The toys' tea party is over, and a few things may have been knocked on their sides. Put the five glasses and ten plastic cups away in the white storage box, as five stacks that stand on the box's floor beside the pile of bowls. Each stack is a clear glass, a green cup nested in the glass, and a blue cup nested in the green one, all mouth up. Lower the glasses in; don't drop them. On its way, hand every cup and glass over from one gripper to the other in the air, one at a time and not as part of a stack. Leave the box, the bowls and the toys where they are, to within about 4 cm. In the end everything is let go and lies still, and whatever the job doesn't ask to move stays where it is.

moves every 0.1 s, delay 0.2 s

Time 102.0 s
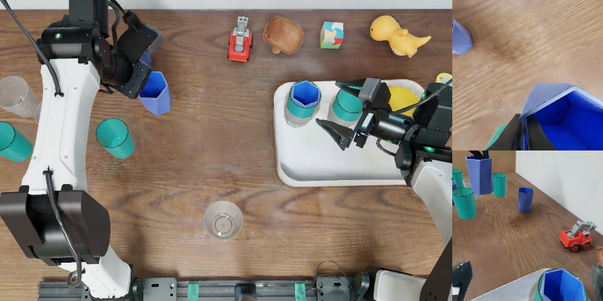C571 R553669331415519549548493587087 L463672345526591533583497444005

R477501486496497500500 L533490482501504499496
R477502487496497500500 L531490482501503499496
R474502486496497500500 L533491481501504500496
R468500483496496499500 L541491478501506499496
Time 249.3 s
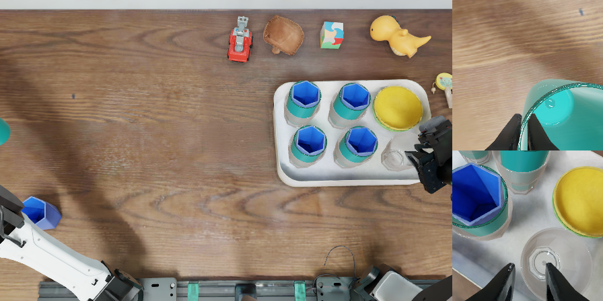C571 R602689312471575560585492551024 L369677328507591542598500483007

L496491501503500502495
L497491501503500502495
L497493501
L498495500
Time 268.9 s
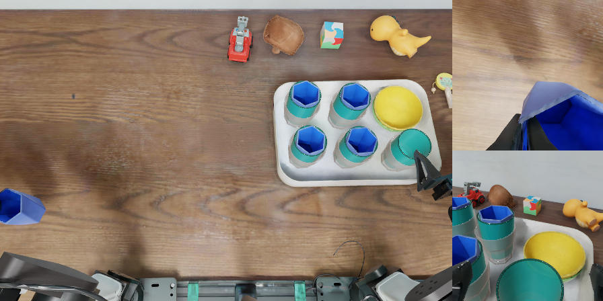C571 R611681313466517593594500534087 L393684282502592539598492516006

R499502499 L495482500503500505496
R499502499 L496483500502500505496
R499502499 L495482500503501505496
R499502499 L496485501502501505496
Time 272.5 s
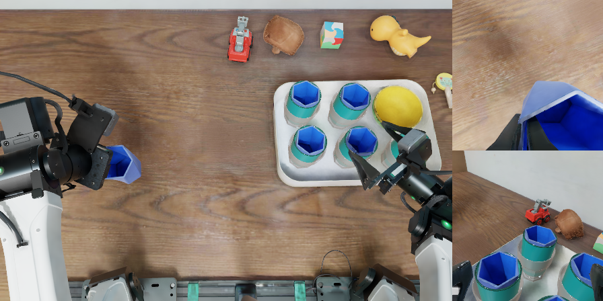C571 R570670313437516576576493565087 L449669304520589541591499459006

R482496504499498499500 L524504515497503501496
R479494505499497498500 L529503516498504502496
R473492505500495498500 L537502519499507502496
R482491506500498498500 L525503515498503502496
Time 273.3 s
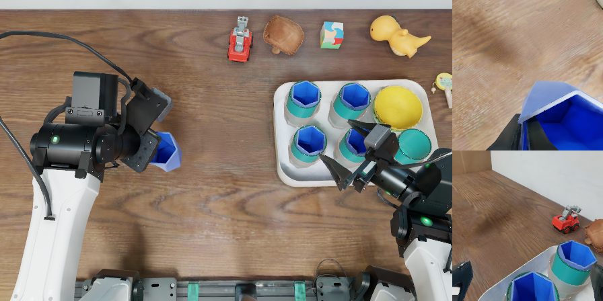C571 R555669312427519566566493575087 L471667311527589537581499442006

R482486508502498498500 L527504516499504503496
R478486509502497498500 L531503517499505503496
R473485509502496498500 L539503520500508503496
R481489509501498498500 L528505516499505503496
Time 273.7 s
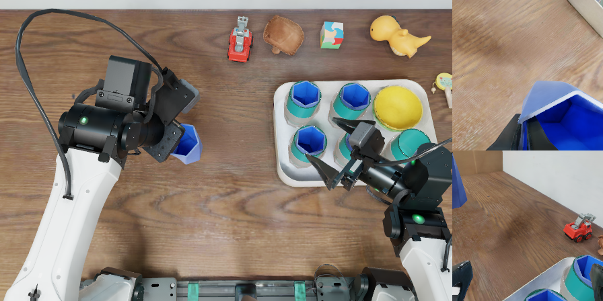C571 R548667312424519562562492578087 L480666315530589535576499435006

R481488509501498498500 L529506515499505503496
R477487509502497498500 L533504517500506503496
R473487508502496498500 L538504517499508502496
R480490508 L529507514498505503496
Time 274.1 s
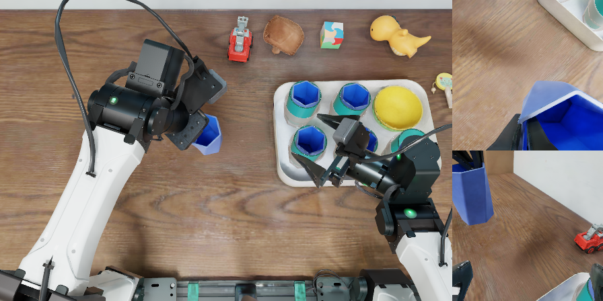C571 R541665312420520557557491582087 L491664319533589533570501428006

R483489509501499498500 L525508511498505503496
R484489509501499499500 L524508509499505503496
R484490508501498499500 L523508509499505503496
R486493507 L520510508498504503496
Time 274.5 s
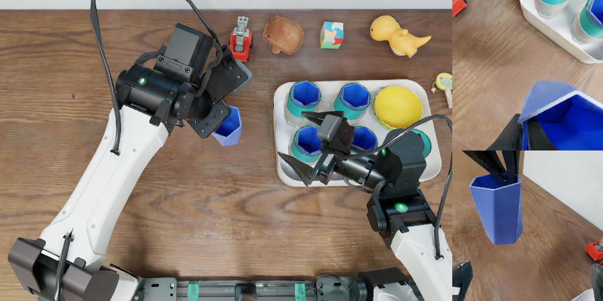C571 R533663312417521552551489585087 L502663324536588530563501422006

R487492507501499499500 L517511507498503503496
R489491507 L515511506499503503496
R490491507 L514511504499503503496
R490492507502500499500 L513511504498503503496
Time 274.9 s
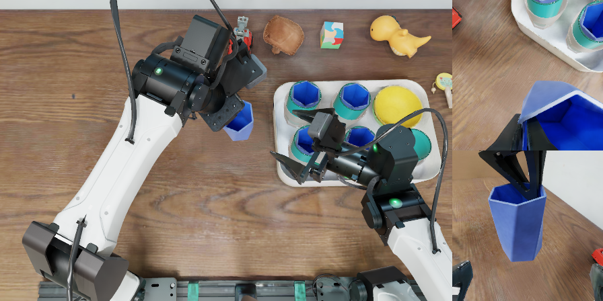C571 R529662312416521549548490587087 L507662326537588529560501420006

R490492507 L513511505498503503496
R490492507502500499500 L513512505498503503496
R492492507 L511512503498503503496
R494492507 L509512502498502503496
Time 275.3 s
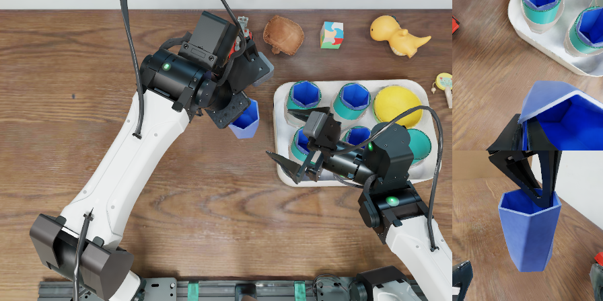C571 R527662312415522548547489588087 L510662328538588529558502418006

R495492507 L507512501498502503496
R495492507 L506512501498501503496
R495492507 L506512501498501503496
R495493506 L506512501498501503496
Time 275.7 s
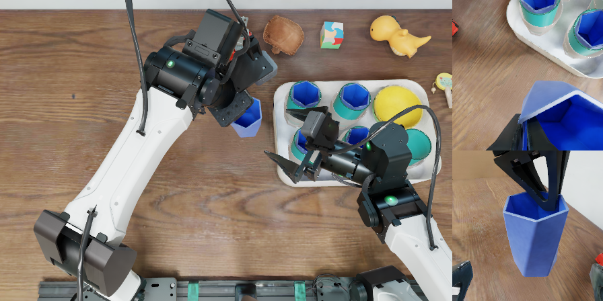C571 R527662312415522548547489588087 L511661328538588528557502418006

R497495505 L504511501499501503496
R499497503 L501507501
R500499502 L499503501
L499502501
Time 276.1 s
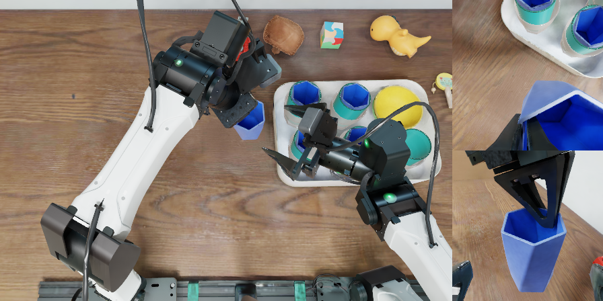C571 R526660314415521549547488587087 L513664328537589526555501417006

L500502501
L500502500
hold
L500502500
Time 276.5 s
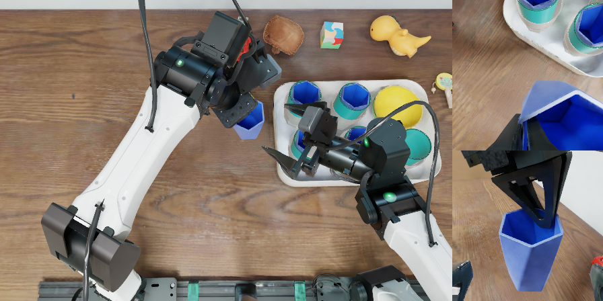C571 R526660314416521549548488587087 L512664328536589527556502417006

L500502499
L500502499
L500502499
L500502499
R489502507501498501500 L500502499
R479504513502497502500
R473508516
R474511516
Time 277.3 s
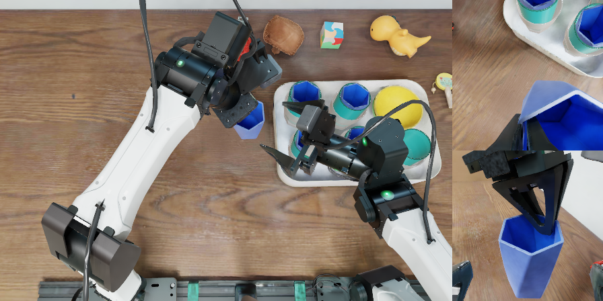C571 R524659315414519548546485588087 L512664328536589527556503417006

R475508517498502501500
R476507518498503501500
R486507513497503500500
R496505508497503500500
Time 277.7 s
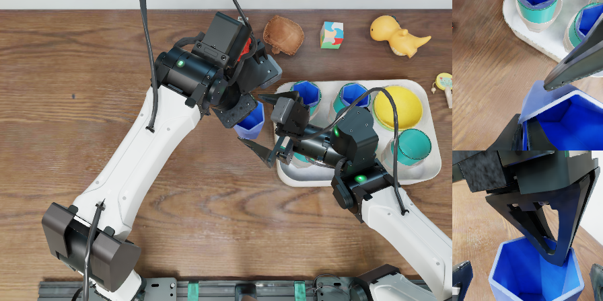C571 R513662320412518545542484589087 L512664328536589527556503417006

R501502504498503501500
R501501502
R501502501498502500500
R501504501497501500500
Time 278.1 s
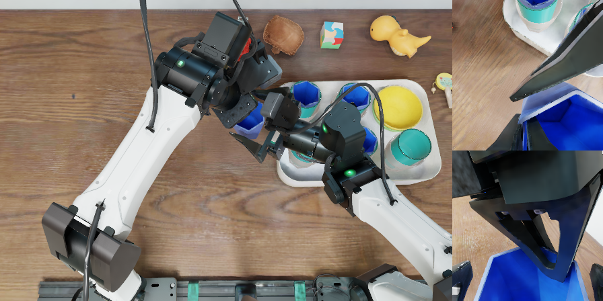C571 R511662322413518546543484589087 L512664328536589527555503417006

R501503501498501500464
R501503500498501500464
R501503500498501500482
R501503500499501500491
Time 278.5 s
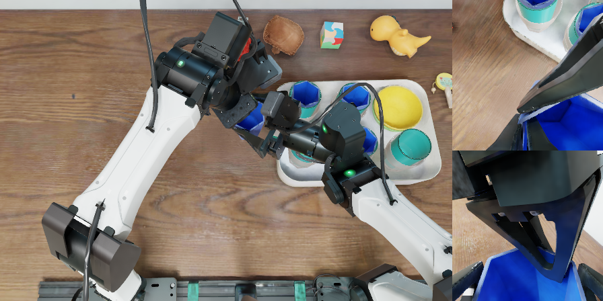C571 R511662322413518546544485588065 L512664328536589527555503417006

R501502500499501500491
R501502500499501500491
R501502500 L499500500499500500518
R501502500 L499500500499500500518
R501502500 L499499500500500500513
R500502498
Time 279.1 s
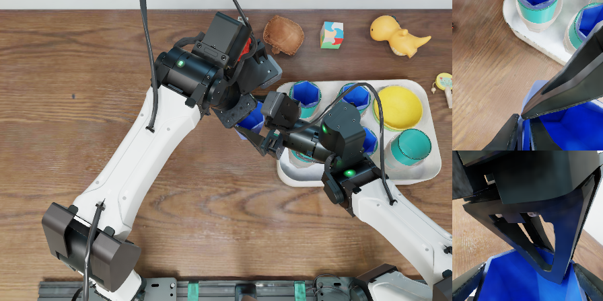C571 R511663323414518547545486588060 L512664328536589527555503417015

R499502498 L495491499500499500500
R499502498 L491482497
R515502498501502499490 L488478498501498499500
R530502498501505498490 L489476501503497497500
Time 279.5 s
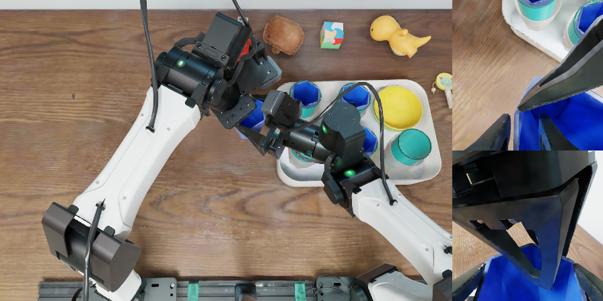C571 R511663323414518548546487588060 L512665327535590525555502417022

R542499498502508498490 L487479500503497497500
R537489500506507500490 L488478500504497497500
R536489498507506500490 L486477499505496496500
R538494497505507499490 L483476497506495496500
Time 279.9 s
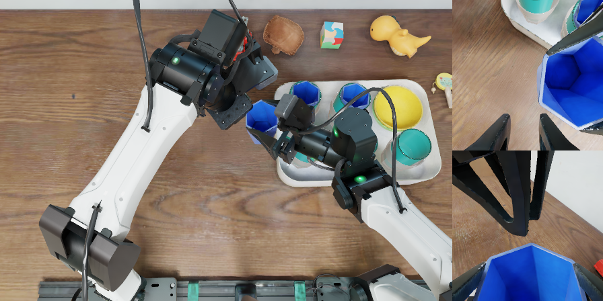C571 R518666322417522552551490585060 L510663326534591524556501417022

R544494497505508498490 L479477495506494496500
R534492497505506498490 L482482496505495496500
R534492497506505498490 L480488496504494497500
R537495496505506498490 L478492496503492496500
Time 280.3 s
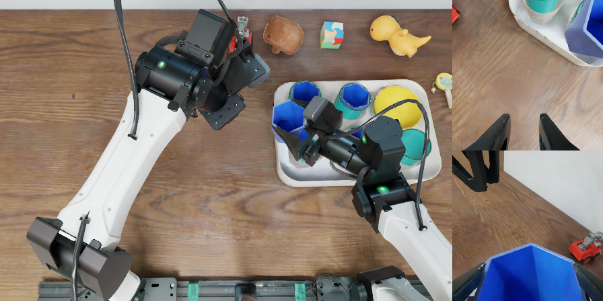C571 R531666323424521561560488579060 L507660325535590527559502419022

R544496496505507498490 L475493495503491496500
R533494495505505498490 L479491495504492496500
R532494495505504498490 L479491495504492496500
R535495494505505498490 L478492494504492496500
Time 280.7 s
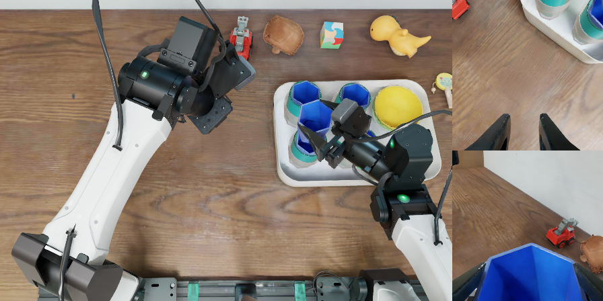C571 R545665323432521570569485571060 L501661324534589531563502423022

R542496495505507497490 L474494494504491496500
R530496494505504497490 L479492495504492496500
R530495494505504497490 L479493495503492496540
R534496494504504497490 L478494495503492496540
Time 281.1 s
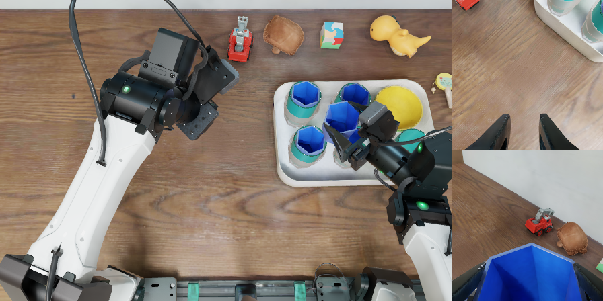C571 R558666323440521577576484563060 L495662323534587535568503427022

R541496494504506497490 L475496494504491496540
R529495494505504497490 L481493495504492496531
R528494495506503497490 L481493494504492496521
R533495495505504497490 L479494495504492496506
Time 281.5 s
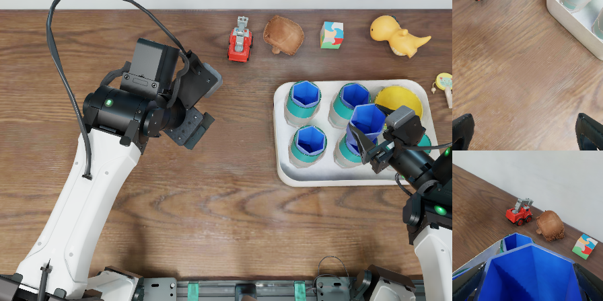C571 R571666322448521583581483556060 L489663322533586539573503432079

R540496495505506496490 L475496494504491496500
R530496496504504496490 L480494495503493496500
R530495497504504496490 L481495495503493496500
R535493498504505496490 L480496495504492496500
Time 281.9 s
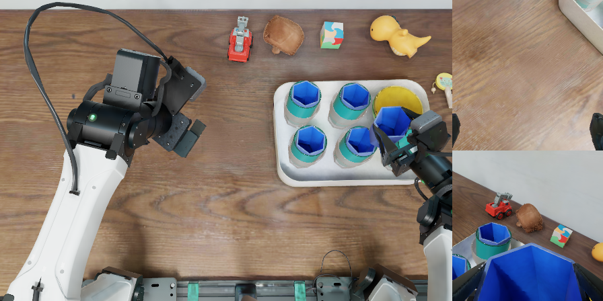C571 R583667321456520588586480547060 L483664321531584543578503438092

R541492498505506496490 L477497493504491496500
R532488499505504496490 L481495494504493496500
R527490499506503495490 L480495494504492496500
R525491500506502495490 L479496494504492496500
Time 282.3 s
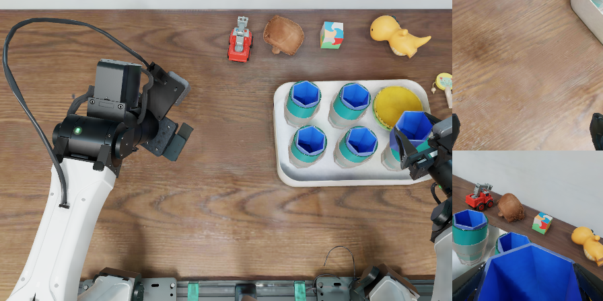C571 R594669320465521591590481539060 L477665320530583547582502443092

R525494500505503495490 L479497494504492496500
R520493500504501496490 L483495495504494497500
R513493500505500495490 L486496495503494497500
R508494500505499495490 L486496496503495497500
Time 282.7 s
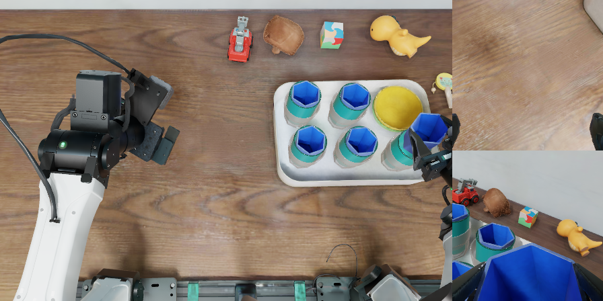C571 R602671320470521593592480534060 L471666318528581551586501449092

R505496500504499496490 L487495496503495497500
R504500499503499497490 L488495496504495497500
R503503498503499498490 L489495496504496498500
R502506497 L489495495503496498500
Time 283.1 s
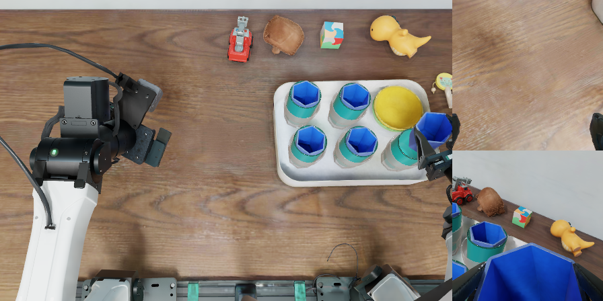C571 R604670321471519594592476533060 L467667318527581553589500454092

R502507496 L489495496503496498500
R502504497 L492494497503497498500
R502501497 L495494498503498499500
R501499497 L497493498503498499500
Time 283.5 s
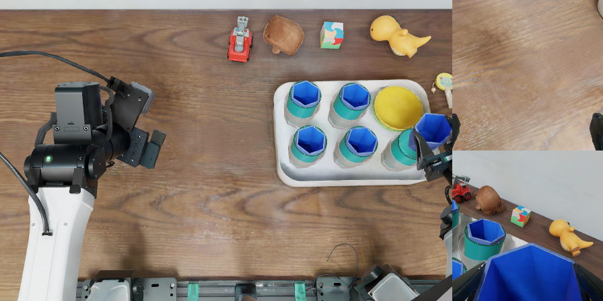C571 R605672321472518594591475532060 L464668317526580554590500457092

R501499497 L497493498503499499500
R502499497 L496493498503499499500
R502499497 L497493498503498499500
R501499498 L498495498
L499497499
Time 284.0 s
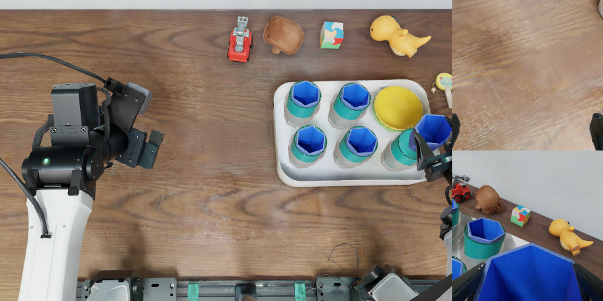C571 R605673320472518594591475532060 L463667317526579555590500457092

hold
hold
hold
hold
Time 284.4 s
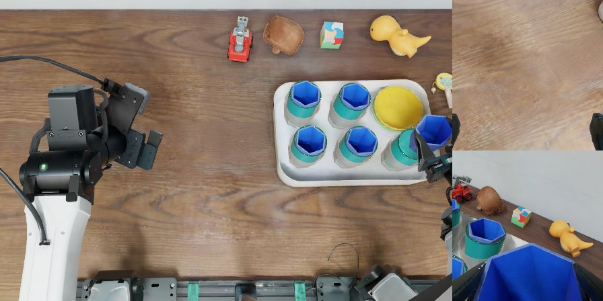C571 R605672320471517594591475533060 L463666316526578557591500458092

R498500502
R496499504500499500490
R496503504
R498507503
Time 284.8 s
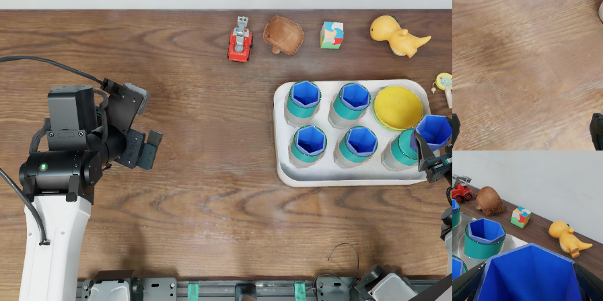C571 R605672320471517594591474533060 L463666316526578557591500458092

R497510502
R497513502
R496510502
R495508501
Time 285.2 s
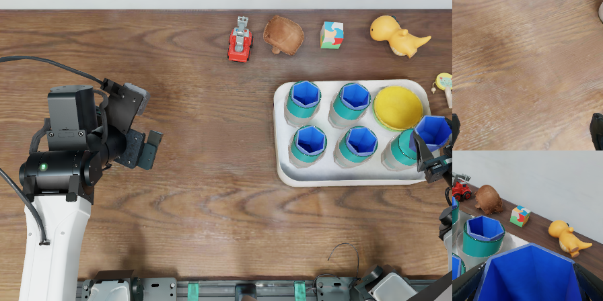C571 R605674320471517594590473533060 L463666316526578557591500458092

R492505500
R490503500
R489503499498500503490
R490501499498501505490
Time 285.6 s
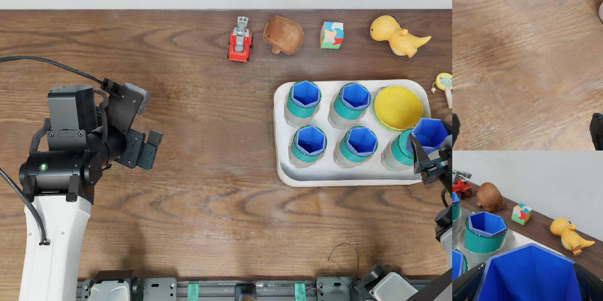C571 R604677320470517594590473533060 L463666316526578557591500458092

R497498501497502507490
R503499503496502510490
R507500505496501512490
R509501506495501513490
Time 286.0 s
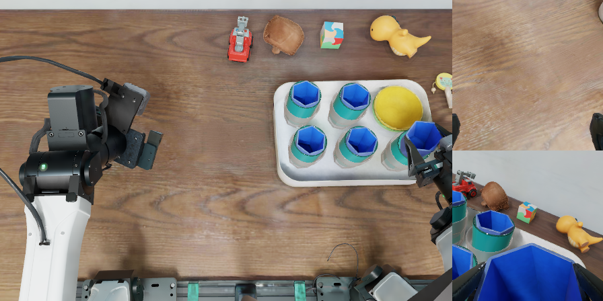C571 R603678319470517594591477534060 L463666316526578557591500458092

R509498507496500512490
R507493506498500508490
R507493505498500508490
R509493505498500508490
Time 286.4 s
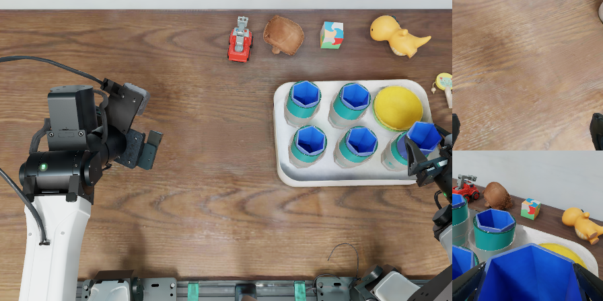C571 R604681320468519593593489534060 L463666316526578557591500458092

R511494506498500509490
R510495506498500509490
R507494505499500507490
R504492504500500504490
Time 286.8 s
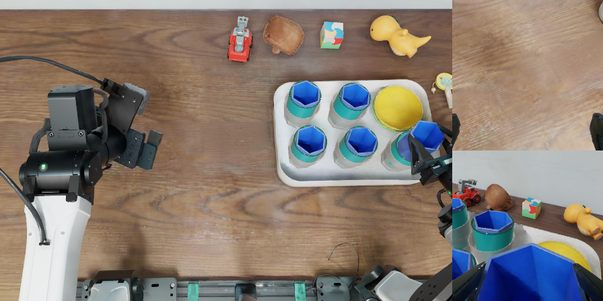C571 R606682321467519593594497534060 L463666316526578557591500458092

R503491504
R504491504
R504491504
R504491504
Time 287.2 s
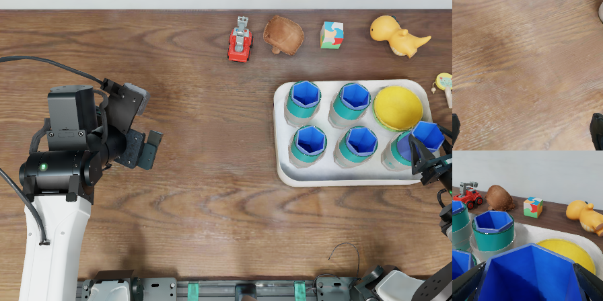C571 R607682321467519592594501534060 L463666316526578557591500458092

R503493504
R502496502
R501498501
hold
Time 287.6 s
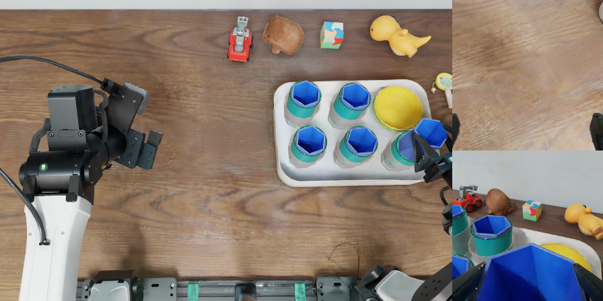C571 R607680322466518592594502534060 L463666316526578557591500458092

hold
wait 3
R500513500
R500526501
R499535499
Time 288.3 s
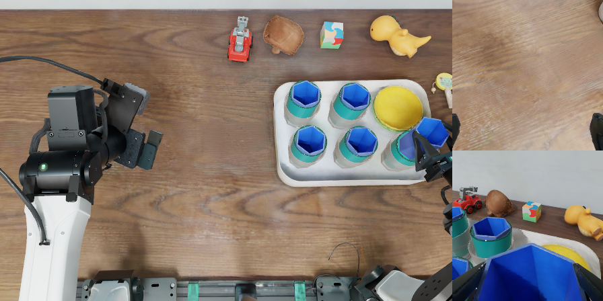C571 R608680322466517593594501534060 L463666316526578557591500458092

R495541495496500504490
R494529495496500503490
R494518495497500503490
R495509495
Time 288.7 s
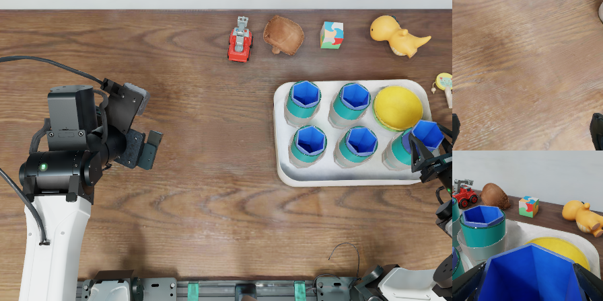C571 R609688323466517593594500534060 L463666316526578557591500458092

R494509495
R494509495498500501521
R494509495498500501521
R496507496499500501514
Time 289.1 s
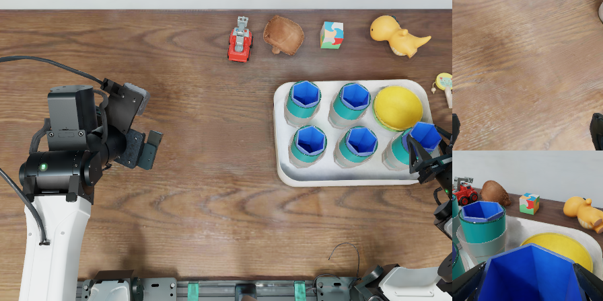C571 R609689323466517593594500534060 L463666316526578557591500458092

R497505498
R502490491
R506475484
R509456481503500496500
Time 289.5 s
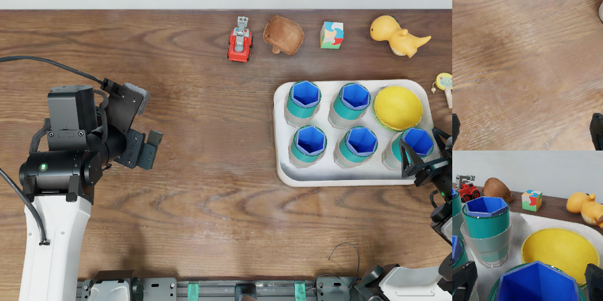C571 R607691321466518592594504534080 L463666316526578557591500458092

R510443483507498491500
R510441485509497490500
R510443485509497489500
R508447485508496490512
